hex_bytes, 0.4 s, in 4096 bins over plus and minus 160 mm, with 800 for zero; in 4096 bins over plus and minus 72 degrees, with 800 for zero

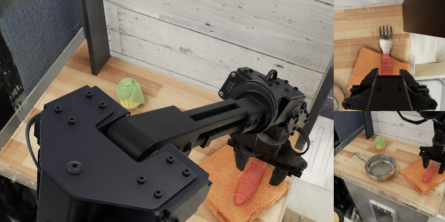R 121 565 296, 2 100 1, 87 -1 -50, 39. Camera 600, 0 83 56, 100 0 0

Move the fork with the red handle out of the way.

81780582C806806804D2C
